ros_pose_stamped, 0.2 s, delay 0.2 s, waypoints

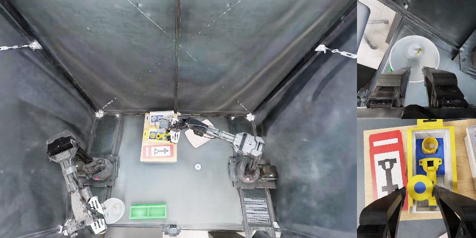R 185 55 188, -4 57 -82, 100 -4 -7, 38. L -226 350 173, 2 1 -100, 87 50 2, 19. Camera -164 1 1135, 44 -2 -90, 1 -100 3
right_pose: {position: {x: 0.1848, y: 0.0547, z: 0.1880}, orientation: {x: -0.697, y: -0.651, z: -0.191, w: 0.232}}
right_gripper: {position: 0.0383}
left_pose: {position: {x: -0.2262, y: 0.3500, z: 0.1731}, orientation: {x: 0.500, y: 0.866, z: 0.007, w: 0.008}}
left_gripper: {position: 0.0193}

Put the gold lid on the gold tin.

right_pose: {position: {x: 0.2041, y: 0.1150, z: 0.1830}, orientation: {x: -0.695, y: -0.657, z: -0.192, w: 0.221}}
right_gripper: {position: 0.0000}
left_pose: {position: {x: -0.2257, y: 0.3491, z: 0.1723}, orientation: {x: 0.499, y: 0.867, z: 0.006, w: 0.005}}
left_gripper: {position: 0.0203}
